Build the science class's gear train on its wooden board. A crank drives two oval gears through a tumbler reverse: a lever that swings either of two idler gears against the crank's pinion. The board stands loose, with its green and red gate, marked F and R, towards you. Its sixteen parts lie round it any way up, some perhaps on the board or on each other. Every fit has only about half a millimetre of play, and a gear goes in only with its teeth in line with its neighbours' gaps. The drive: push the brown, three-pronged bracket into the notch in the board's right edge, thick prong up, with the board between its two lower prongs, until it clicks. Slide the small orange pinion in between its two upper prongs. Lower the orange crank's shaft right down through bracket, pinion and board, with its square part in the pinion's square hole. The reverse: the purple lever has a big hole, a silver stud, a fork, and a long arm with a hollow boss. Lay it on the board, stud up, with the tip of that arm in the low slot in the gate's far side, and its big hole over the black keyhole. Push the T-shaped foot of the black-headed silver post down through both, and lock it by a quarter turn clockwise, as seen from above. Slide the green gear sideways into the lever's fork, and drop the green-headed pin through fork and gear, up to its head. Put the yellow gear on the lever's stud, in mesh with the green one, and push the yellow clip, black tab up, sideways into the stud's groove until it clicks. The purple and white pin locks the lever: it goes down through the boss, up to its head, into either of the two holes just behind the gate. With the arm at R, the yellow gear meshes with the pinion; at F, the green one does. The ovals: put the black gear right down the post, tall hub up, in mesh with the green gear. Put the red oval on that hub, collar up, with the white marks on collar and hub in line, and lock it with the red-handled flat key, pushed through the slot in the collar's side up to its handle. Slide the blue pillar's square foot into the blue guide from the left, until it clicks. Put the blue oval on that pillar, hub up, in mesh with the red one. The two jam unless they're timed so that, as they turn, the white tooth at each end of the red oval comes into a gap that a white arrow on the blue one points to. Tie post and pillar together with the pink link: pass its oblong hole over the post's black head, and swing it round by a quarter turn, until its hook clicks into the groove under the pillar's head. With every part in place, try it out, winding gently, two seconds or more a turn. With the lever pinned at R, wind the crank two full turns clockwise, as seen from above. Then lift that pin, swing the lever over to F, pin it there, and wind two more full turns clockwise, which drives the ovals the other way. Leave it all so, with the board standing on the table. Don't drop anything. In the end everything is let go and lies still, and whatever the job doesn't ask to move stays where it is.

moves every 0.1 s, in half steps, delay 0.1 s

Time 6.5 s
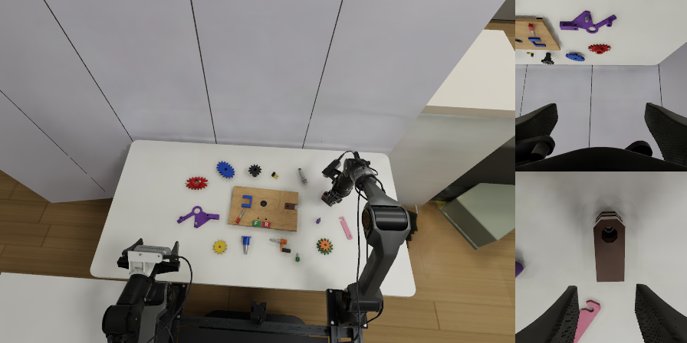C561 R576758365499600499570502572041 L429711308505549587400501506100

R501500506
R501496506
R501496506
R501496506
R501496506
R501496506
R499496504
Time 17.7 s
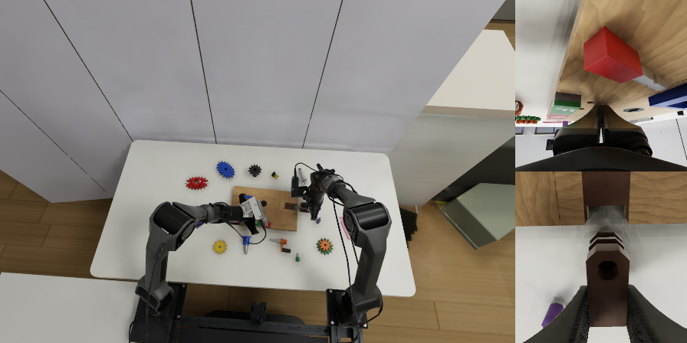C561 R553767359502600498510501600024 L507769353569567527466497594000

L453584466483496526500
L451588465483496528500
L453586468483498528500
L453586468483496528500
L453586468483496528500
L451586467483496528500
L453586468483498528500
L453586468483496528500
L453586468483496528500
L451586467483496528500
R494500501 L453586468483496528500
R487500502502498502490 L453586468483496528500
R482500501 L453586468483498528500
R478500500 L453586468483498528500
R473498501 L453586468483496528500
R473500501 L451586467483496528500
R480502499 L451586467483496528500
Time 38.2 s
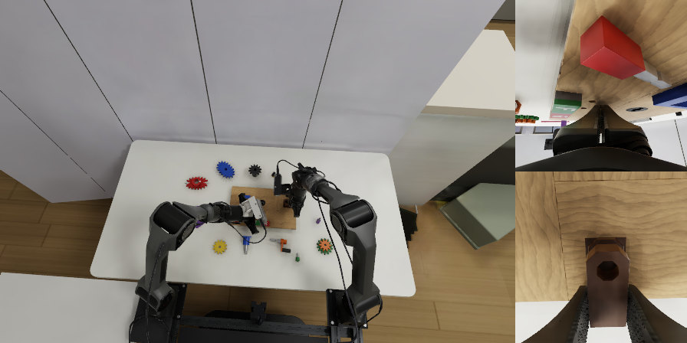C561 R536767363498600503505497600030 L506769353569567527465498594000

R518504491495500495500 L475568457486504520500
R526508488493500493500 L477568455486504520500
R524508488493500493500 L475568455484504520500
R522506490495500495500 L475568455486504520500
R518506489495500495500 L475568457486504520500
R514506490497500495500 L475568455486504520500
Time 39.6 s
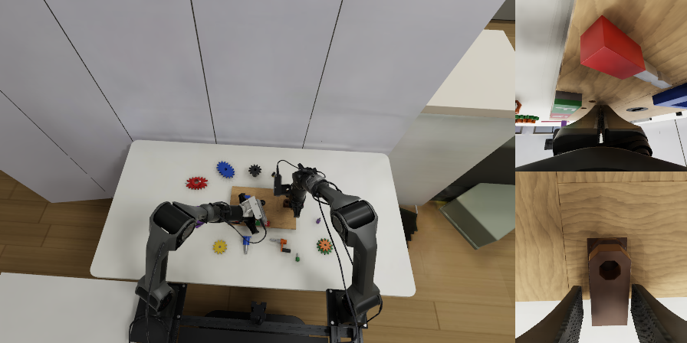C561 R537766362498600503505497600035 L507769353569567527465498594000

R500470502 L475568457486504520500
R509458495502494500500 L475568457486504520500
R518446487502488500500 L475568455486504520500
R536456468500478500520 L475568457486504520500
R552472448498472498520 L475568457486504520500
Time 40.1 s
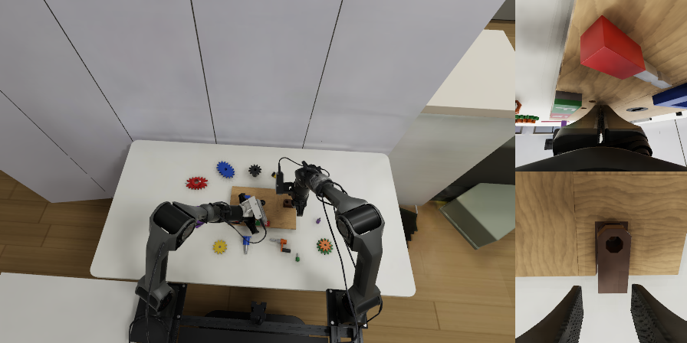C561 R539758360498600504502496600040 L507769353569567527465498594000

R559488439498468498509 L475568455486504520500
R558494437498466498500 L475568457486504520500
R553496438500466498500 L475568457486504520500
R549496441502466498500 L475568457486504520500
R530498465504476501500 L475568457486504520500
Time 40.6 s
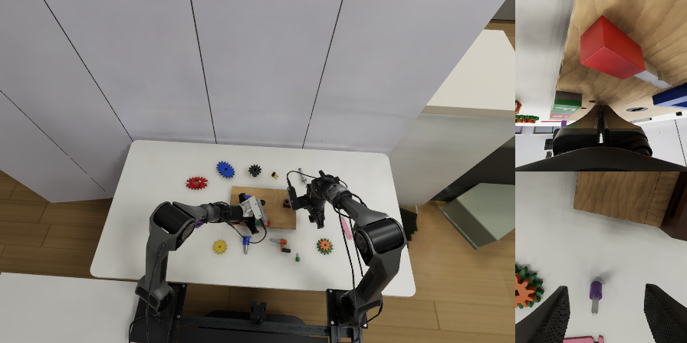C561 R551755346500600500480500598054 L507769353569567527465498594000

R531502463504476501500 L475568457486504520500
R534504453504474501500 L475568455486504520500
R541506440502468498500 L475568457486504520500
R530504458502476500500 L475568457486504520500
R525506464502478500500 L475568457484504520500
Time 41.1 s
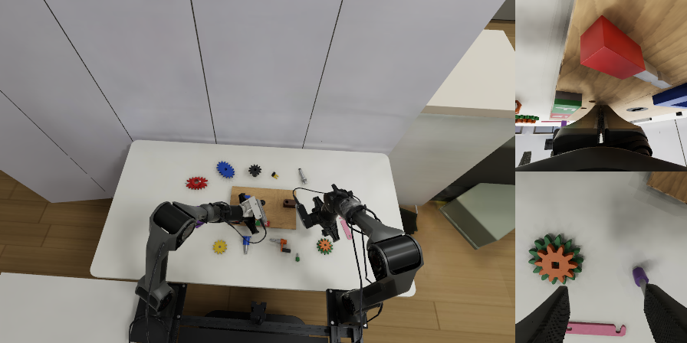C561 R559754334500600499463501593054 L507769353569567527465498594000

R522510465502480500500 L475568457484504520500
R521512463502480500500 L475568457486504520500
R518510469502482500500 L475568457486504520500
R514508478502486500500 L475568457486504520500
R511506484502488500500 L475568457486502520500
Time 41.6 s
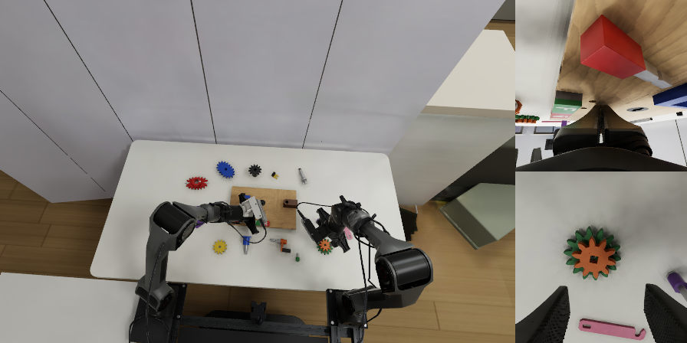C561 R564756325500600499451501587054 L507769353569567527466498594000

R506510491502492500500 L475568457486504520500
R503514496504494501500 L475568457486504520500
R502518500 L475568457486502520500
R502518500504496501500 L475568457486502520500
R502518500 L475568455486504520500
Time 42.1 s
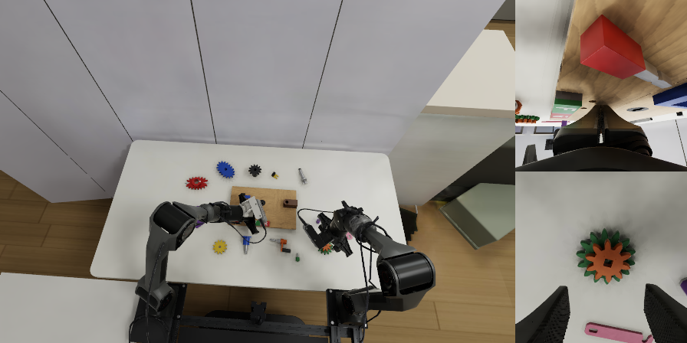C561 R566758323500600499448501585054 L507769353569567527466498594000

R502514500502496500500 L475568457486504520500
R502510502 L475568457486504520500
R499508504 L475568457484502520500
R499508504 L475568457484502520500
R499508504 L475568457486504520500
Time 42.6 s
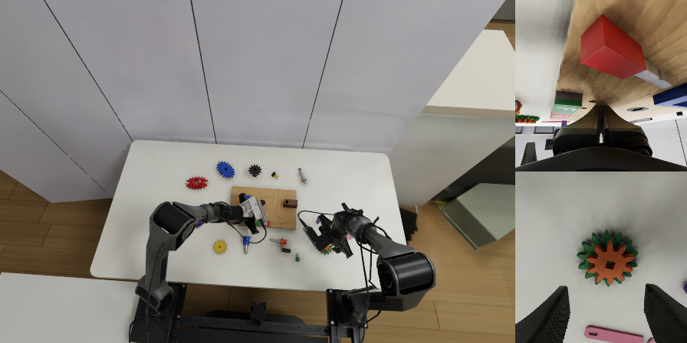C561 R566759322500600500447500585054 L507769353569567527466498594000

R500506502 L475568457486504520500
R500506502 L475568457486504520500
R500506500 L475568457486504520500
L475568457486504520500
L475568457486504520500
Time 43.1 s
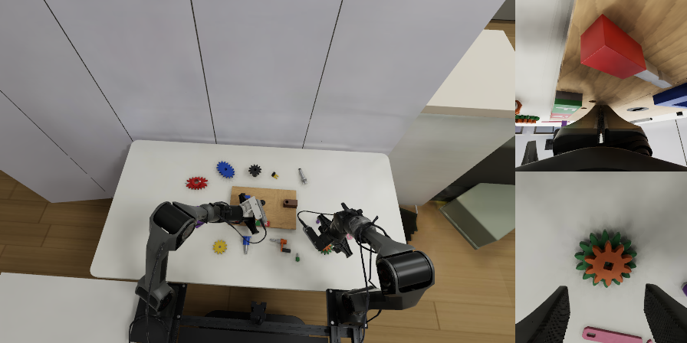C561 R566760323500600501446500584054 L507769353569567527466498594000

L475568457486504520500
L475568457486504520500
R496518499500498502500 L475568457486504520500
R494532499497498506500 L475568457486504520500
R492540501499500506500 L475568457486504520500
R492528501 L475568457486504520500
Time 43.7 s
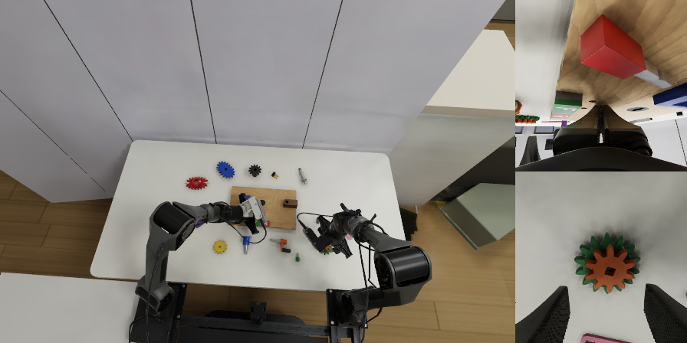C561 R566763323500600500445500583054 L507769353569567527466498594000

R492522501 L475568457486504520500
R494520501 L475568457486504520500
R496520499 L475568457486504520500
R496518501 L475568457486504520500
R496516501 L475568457486504520500
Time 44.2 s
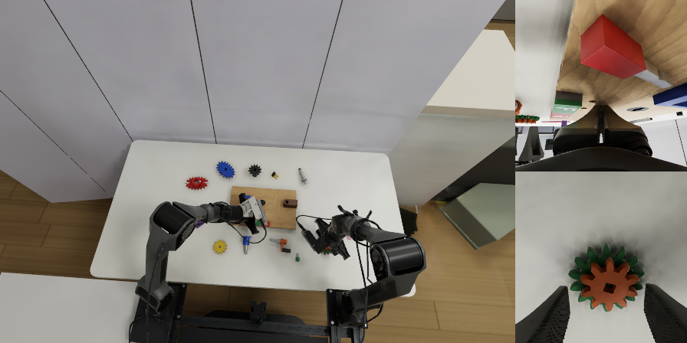C561 R565768323498600500445499583054 L507769353569567527466498594000

R496512501 L475568457486504520500
R496512501 L475568457486504520500
R496512501 L475568457486504520500
R496510501 L475568457486504520500
R498504500 L475568457486504520500
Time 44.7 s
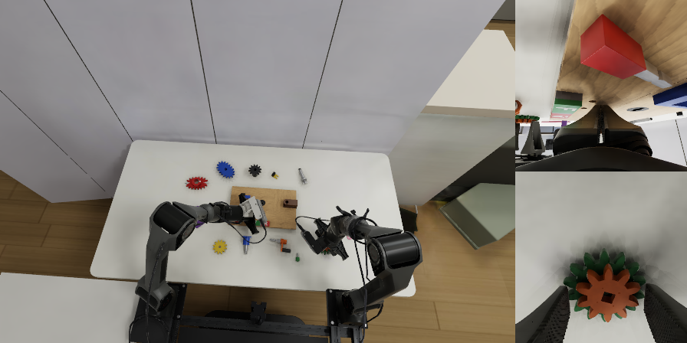C561 R565771323498600500445499583054 L507769353569567527466498594000

L475568457486504520500
L475568457486504520500
R496500499500502502460 L475568457486504520500
R496500499500502502460 L475568457486504520500
R498500500500502502460 L475568457486504520500
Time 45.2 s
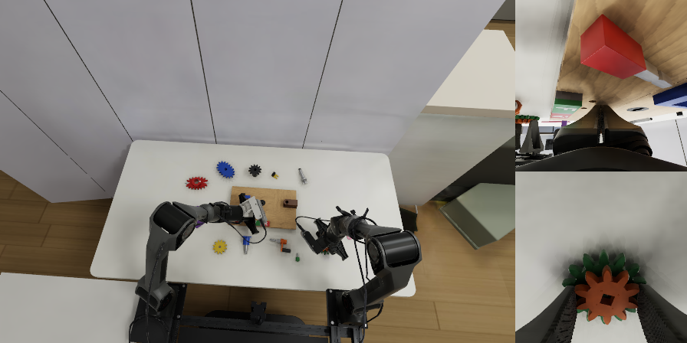C561 R565771323498600500445499583044 L507769353569567527466498594000

R498500500500500502460 L475568457486504520500
R500500500500500500460 L475568457486504520500
L475568457486504520500
L475568457486504520500
L475568457486504520500
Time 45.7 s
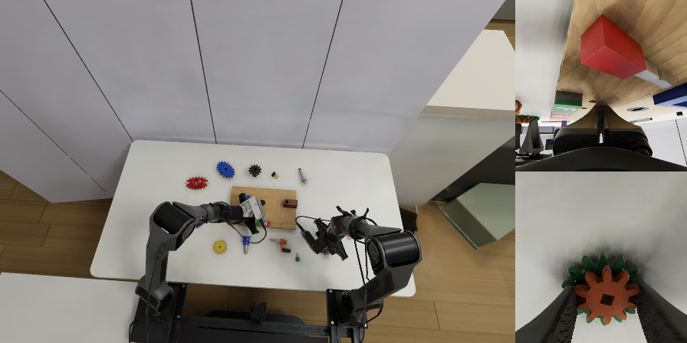C561 R565771323497600500445499584044 L507769353569567527466498594000

L475568457486504520500
L475568457486504520500
L475568457486504520500
L475568457486504520500
L475568457486504520500
R500482502 L475568457486504520500
R500466502 L475568457486504520500
R491454519504506501490 L483542471489502514500
R482446533504512503490 L491516484495502507500
R476446545504518503490 L497492495498500502500
R480456535504514503490 L498490498500500502500
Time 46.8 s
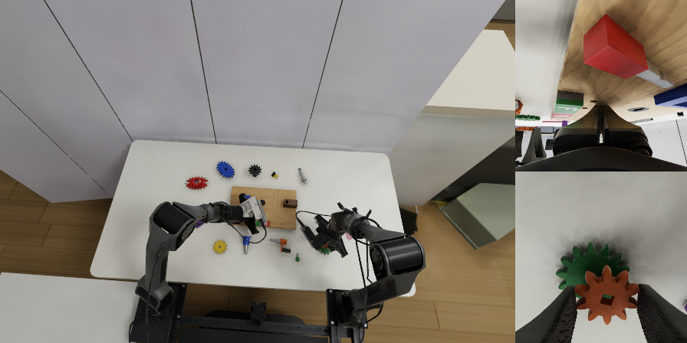C561 R564766326497600501449498586044 L507769353569567526466498594000

R470464542504520503490 L496490499
R458466554502526502490 L496484499
R453468563502530502490 L498482498
R451474563500532502490 L494474499498492498500
R447478560498532502490 L488468500498484498500
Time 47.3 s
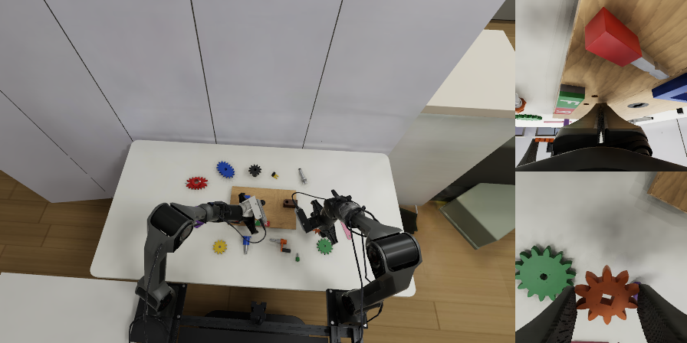C561 R556760337496600504464495593044 L506767353568568526467498594000

R450480554498530502490 L486468498498482498500
R446484554498530502490 L482476499497476495500
R440484553496532499490 L478486500497470495500
R445486545496530499490 L477492502499472496500
R442490545496532499490 L475494504500470498500
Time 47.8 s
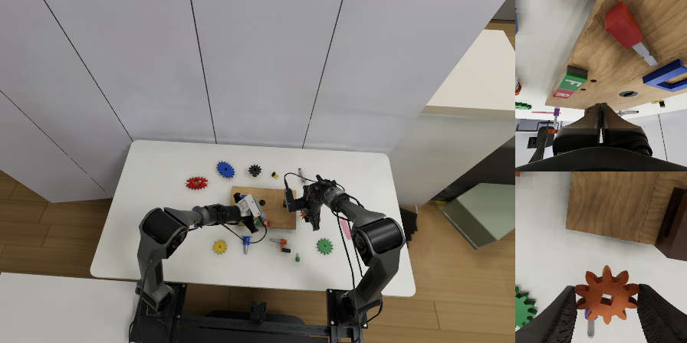C561 R545758349497600504486495599044 L503762353566567535454499589000

R437492546496534499490 L473492503500470498500
R443492539496530499490 L475492502500474498500
R439494534498532500490 L473492501500472500500
R433498535496534499490 L473492501500470500500
R442498529496528499490 L476492500500474502500
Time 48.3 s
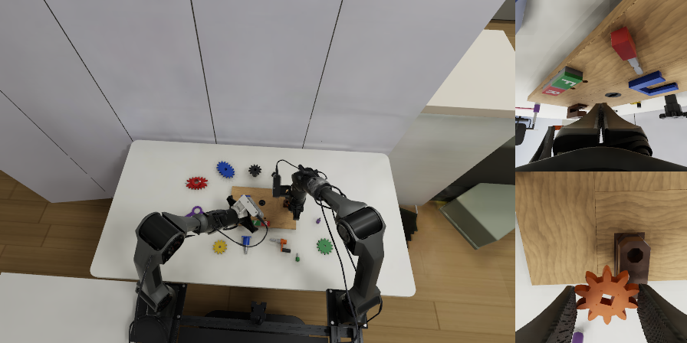C561 R533758357498600503509497600044 L498761354559566547438499578000

R436502528496530499490 L476500500500476502500
R430506527496534499490 L476508498498478502500
R446502519498526500490 L482508497498484502500
R458512511498520500490 L489516496498490502500
R468520509496516497490 L492524497500494500500
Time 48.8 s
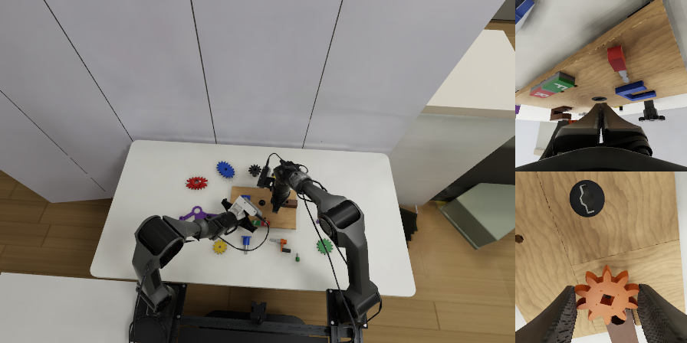C561 R521761363499600501530499595044 L494761355550567555427498568000

R476524508498512498490 L496530497
R485522504500506500490 L497532495
R491508503 L501530496
R493498505 L501528496
R493496503 L495530491496500501500
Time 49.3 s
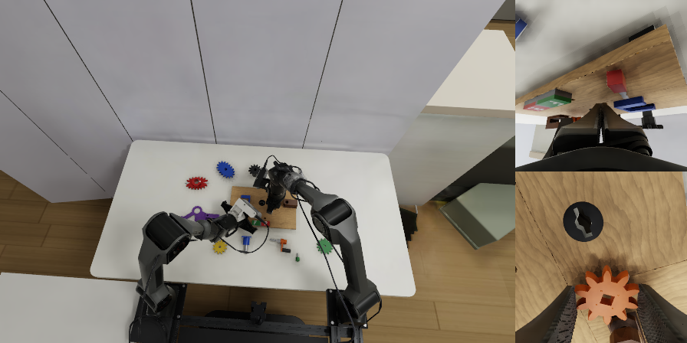C561 R518766363501600499536501593044 L494766355549567556426498567000

R493494503 L489532484493500505500
R493494503 L482540477488500508500
R493494503 L478544472486500512500
R493494503 L473552467483500513500
R493496503 L470558464481500515500
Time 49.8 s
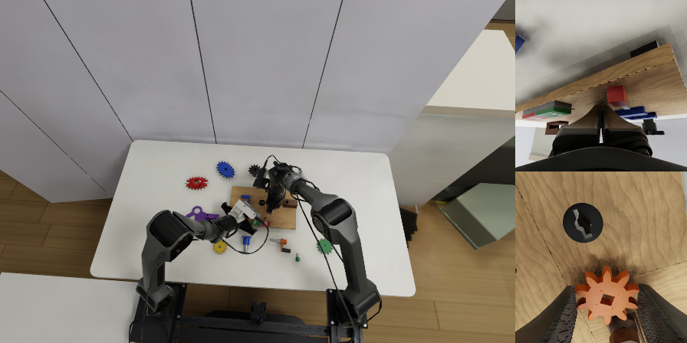C561 R518766363501600499536501593044 L493769354549567556426498567000

R495496503 L468562460481500517500
R497496504 L465566457479500519500
R497496504 L463570455476500520500
R497496504 L463570453476500520500
L460576450474500522500
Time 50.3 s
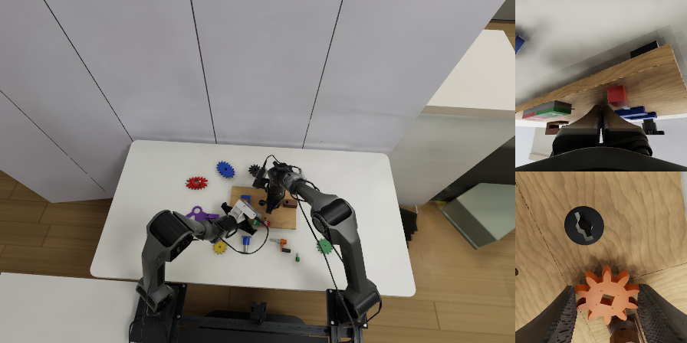C561 R518766363501600500535500594044 L493769354549567556426498567000

L458580448474500522500
L458578448474500522500
L458578448474500522500
L458578448474500522500
L458578450474500522500
L458578448474500522500
L458578448474500522500
L458578450474500522500
L458578448474500522500
L458578448474500522500
R509502497 L458578450474500522500
R515504496502500500490 L458578448474500522500
R521506497504500501490 L458578448474500522500
R522504500 L458578450474500522500
R520500501 L458578448474500522500
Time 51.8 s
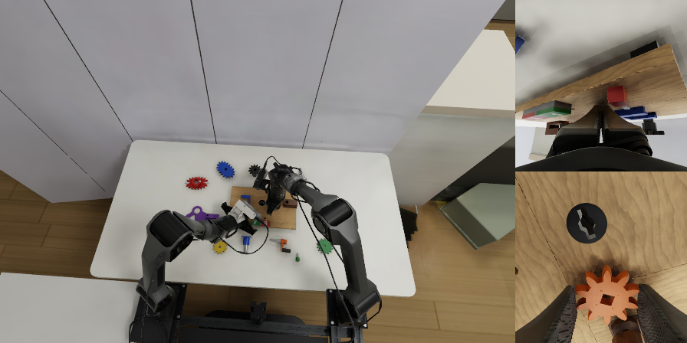C561 R518767362500600500535500594044 L493769354549567556426498567000

R520500503 L458578448474500522500
R520500503 L458578450474500522500
R518500503 L458578448474500522500
R516500503 L458578448474500522500
R516498503 L458578450474500522500
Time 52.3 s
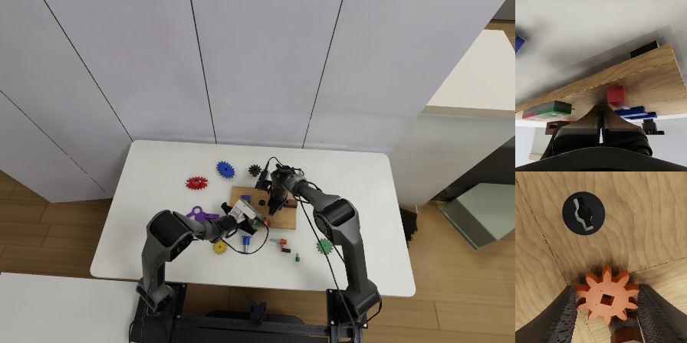C561 R520768362500600501535499594044 L493769354549567556426498567000

R516496503 L458578450474500522500
R516498503 L458578448474500522500
R518498503 L458578450474500522500
R516500503 L458578450474500522500
R514498502 L458578448474500522500
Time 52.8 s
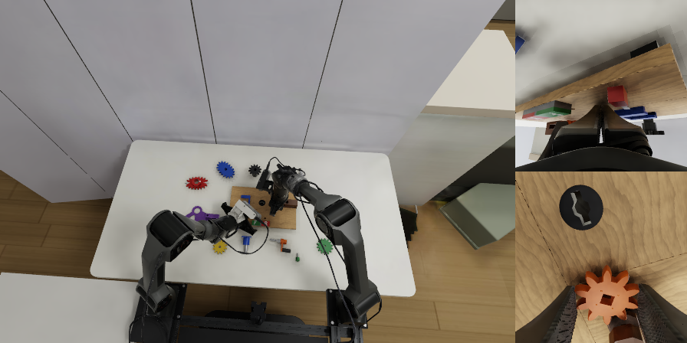C561 R521768362500600501535499594044 L493769354549567556426498567000

R512498502 L458578450474500522500
R512496502 L458578450474500522500
R512496502 L458578450474500522500
R512496502 L458578450474500522500
R510498502 L458578450474500522500
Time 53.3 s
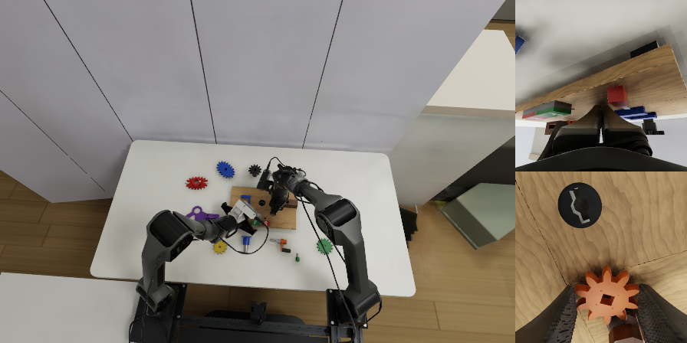C561 R521768362499600501535499594044 L493769354549567556426498567000

R508500501 L458578450474500522500
R506502501 L458578450474500522500
L458578450474500522500
L458578450474500522500
L458578450474500522500
R504500499 L458578450474500522500
R511500498 L458578450474500522500
R514498498 L458578448474500522500
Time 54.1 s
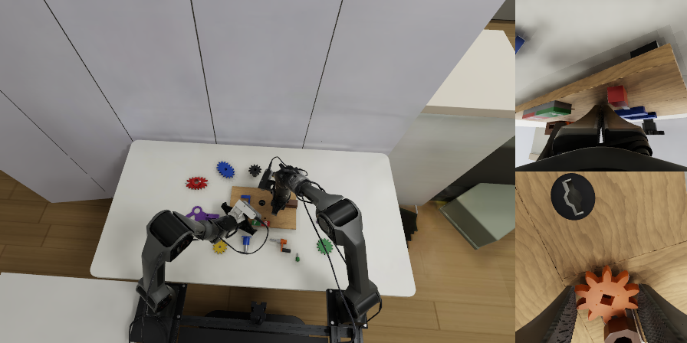C561 R523767362500600502535499594044 L493769354549567556426498567000

R516498501 L458578450474500522500
R516498503 L458578450474500522500
R512500502 L458578450474500522500
R512500502 L458578450474500522500
R512500502 L458578450474500522500
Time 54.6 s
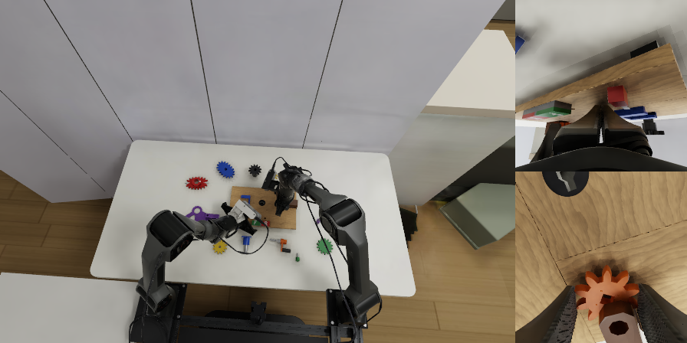C561 R526767362500600501535499594044 L493769354549567556426498567000

R510498502 L458578450474500522500
R512500502 L458578450474500522500
R514502502 L458578450474500522500
R510502502 L458578450474500522500
R506500503 L458578450474500522500
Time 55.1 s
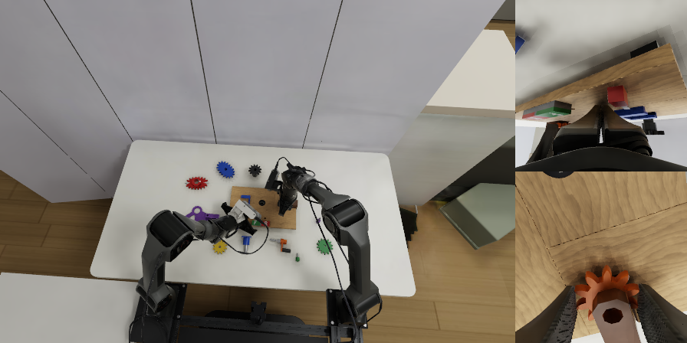C561 R529767362500600501535499594044 L493769354549567556426498567000

L458578450474500522500
R500500500 L458578450474500522500
R498500500 L458578450474500522500
L458578450474500522500
L458578450474500522500
L458578450474500522500
L458578448474500522500
L458578450474500522500
R500500500 L458578450474500522500
R500500498500500500514 L458578450474500522500
R500500498500500500512 L458578450474500522500
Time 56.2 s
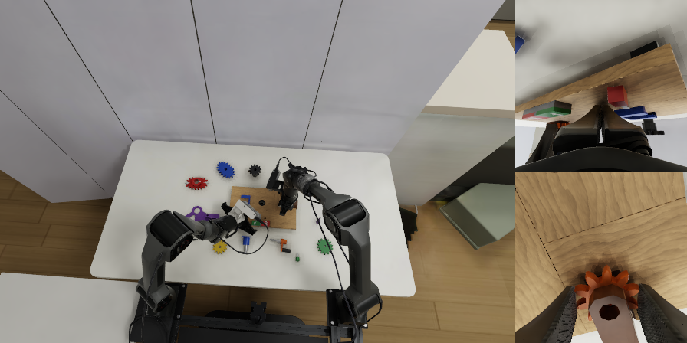C561 R530767362500600502535498594045 L493769354549567556426498567000

R500500498500500500509 L458578450474500522500
L458578450474500522500
L458578450474500522500
L458578450474500522500
L458578450474500522500
L458578450474500522500
L458578450474500522500
L458578450474500522500
L458578450474500522500
L458578450474500522500
L458578450474500522500
L458578450474500522500
L470554464481500517500
L481528479488500510500
L493506491495500503500
L493504491495500503500
L495496493497500504500
L497490495498500502500
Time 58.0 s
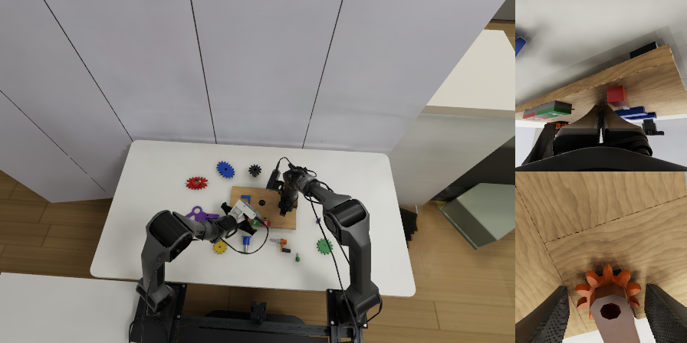C561 R530767362500600502535498594055 L493769354548568555426498567000

L495480495
L497470495
R500492502 L484462489502508513500
R500482502 L471460483506518523500
R500474500 L455468476504524535540
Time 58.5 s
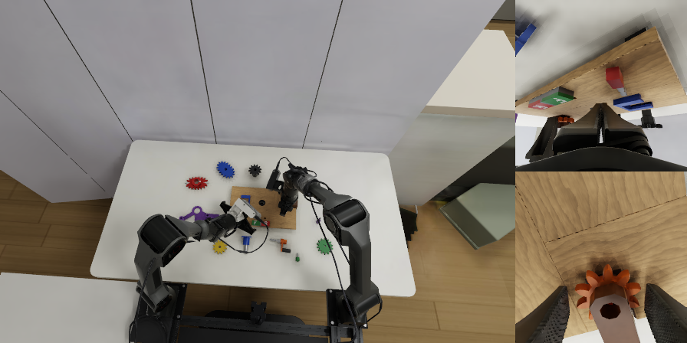C561 R530767362500600502535498594055 L492764353547570554427496569000

R500468498 L444476470501526541540
R492456486 L430486461489516539528
R484446477500498502500 L420490456480506533509
R480448474499496504500 L426494457477498527500
R467456456501494508477 L439498463482502523500
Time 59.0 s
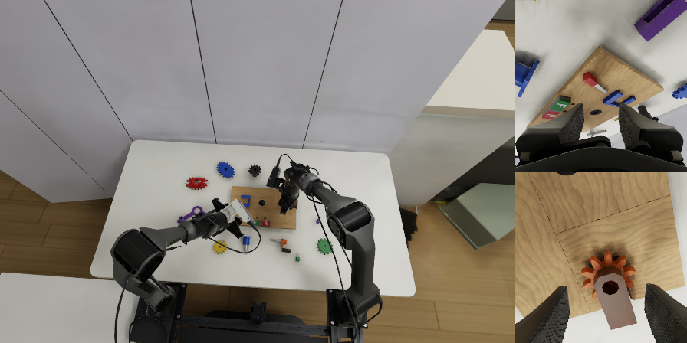C561 R529759362499600504535497594055 L481758347536581546440482578040

R458464438498492510477 L449500469488508522500
R450468426498492512489 L454498474492514523500
R457476444500494510500 L465498480493512517500
R456474448502494511500 L471500481495516517500
R453472445504494513500 L472500483495518517500
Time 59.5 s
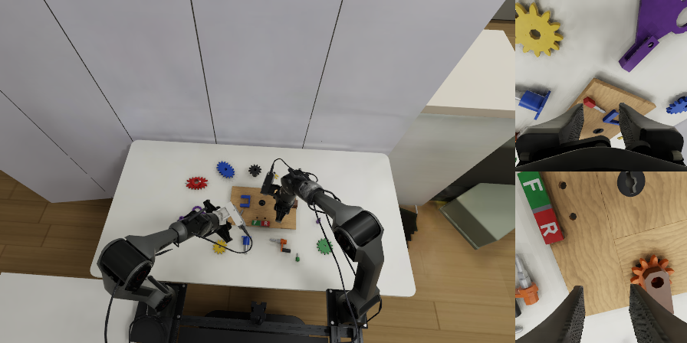C561 R522752350492600504530499595032 L472757342526589538448480583040

R448468436504492515500 L472498483495520517500
R456474450502494513500 L478496488496514513500
R456474450504492513500 L478496488493516515500
R453472445504492515500 L474498487493520517500
R453472445504492515500 L472498485493522517500
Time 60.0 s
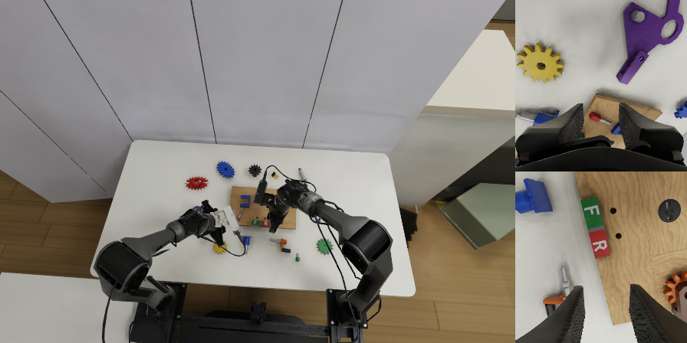C561 R514746340483598506525498597032 L466758339520593531462478590040

R458474452502492514500 L467498482488526520500
R463478457502494513500 L463498479486530524500
R475486471501496508500 L459500477482534523500
R484494485 L458502472479536525500
R491500494 L458506472478534523500
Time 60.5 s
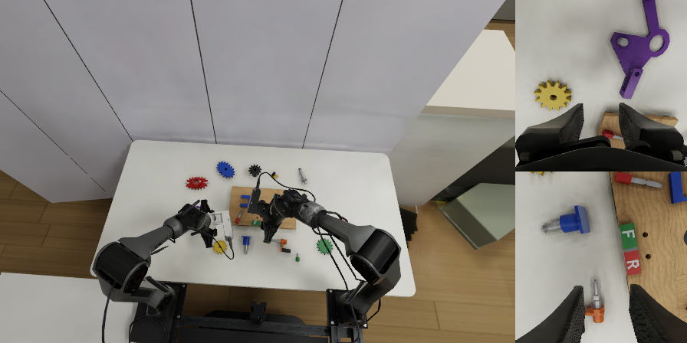C561 R507741332475597507521498598032 L459758336511597520485481597040

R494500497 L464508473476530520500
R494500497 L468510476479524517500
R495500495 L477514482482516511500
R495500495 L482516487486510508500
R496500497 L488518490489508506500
